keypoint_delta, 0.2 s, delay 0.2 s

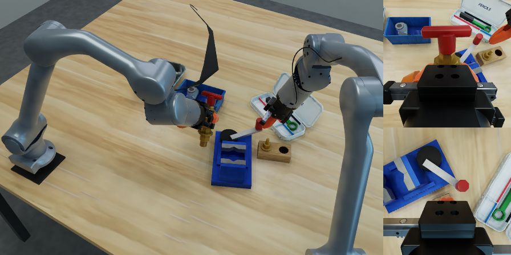R 210 753 703, -29 94 18, 54 0 84, 0. L 44 692 676, 39 70 59, 87 -7 -49, 40. Camera 863, 0 74 68, 100 0 0

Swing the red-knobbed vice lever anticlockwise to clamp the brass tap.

R500500500 L547537443500429554573420518
